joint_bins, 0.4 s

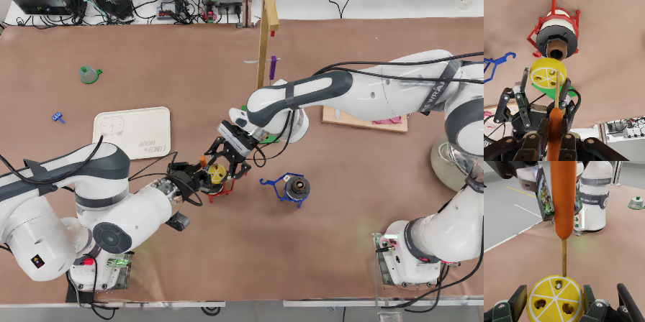R joints 18 29 45 -116 59 140 -122, 195 115 183, -54 64 -54, 76 65 1, 65. L joints -50 -43 -27 -168 40 158 100, 180 143 280, 61 -34 -71, 48 88 0, 15. Camera -92 24 1045, 36 1 -93, 0 -100 -1

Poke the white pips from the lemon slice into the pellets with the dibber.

127 129 130 128 127 129 128 74 128 128 127 128 127 128 128 1
